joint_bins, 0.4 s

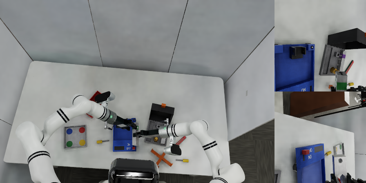R joints 26 98 -106 -84 -90 -73 16, 286 -13 158, -3 80 -60, -4 60 80, 24. L joints -50 -84 124 78 80 66 141, 318 20 177, -9 -60 -80, 5 -80 60, 36. Camera 53 -22 1323, 37 2 -93, 6 -100 0

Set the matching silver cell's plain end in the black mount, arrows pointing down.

128 128 128 128 128 128 128 49 126 121 131 121 131 124 130 150
